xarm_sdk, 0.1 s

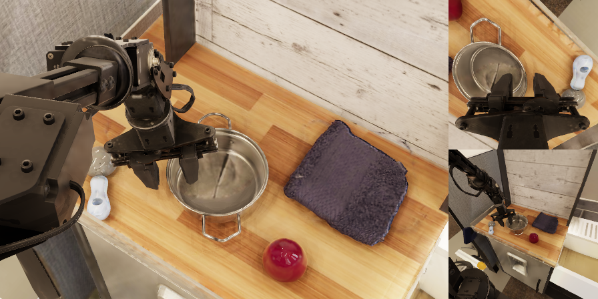R 263 82 37, 7 -10 -99, -61 79 -12, 26. Camera 9 -140 599, 45 29 -85, 53 -85 0
arm.set_servo_cartesian([263.0, 81.9, 37.0, -173.0, 0.0, -142.4])
arm.set_gripper_position(447)

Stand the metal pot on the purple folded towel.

arm.set_servo_cartesian([263.2, 79.7, 28.0, -173.1, -0.1, -143.2])
arm.set_gripper_position(444)
